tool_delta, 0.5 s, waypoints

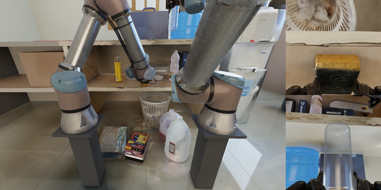R 187 -185 859, -7 31 95, -100 0 -7, 53. L 12 313 1053, 3 76 65, -100 2 3, 60. Camera 333, 0 38 92, 100 1 0

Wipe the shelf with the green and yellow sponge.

R499500500499500500460 L504550502494501495459
